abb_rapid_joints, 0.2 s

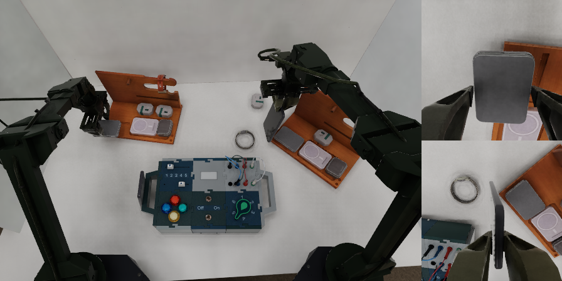R joints 13 20 -5 2 73 6, 440 -206 203, -1 4 -100, 9 -100 -4, 9. L joints 10 41 -8 -3 60 -77, 477 362 73, -5 -1 -100, 100 -8 -5, 62. Camera -3 -1 871, 46 0 -89, -3 -100 -2
T_ROB_R: MoveAbsJ [13.0,19.6,-4.5,2.0,72.9,6.0], vmax, fine, tool0;
T_ROB_R: g_MoveTo 8.7;
T_ROB_L: MoveAbsJ [10.4,40.9,-8.4,-3.0,59.9,-76.9], vmax, fine, tool0;
T_ROB_L: g_MoveTo 62.3;

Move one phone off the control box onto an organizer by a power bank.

T_ROB_R: MoveAbsJ [8.0,21.9,-8.9,3.0,75.9,-8.7], vmax, fine, tool0;
T_ROB_R: g_MoveTo 0.0;
T_ROB_L: MoveAbsJ [8.7,45.3,-16.9,-2.4,64.0,-76.0], vmax, fine, tool0;
T_ROB_L: g_MoveTo 50.7;
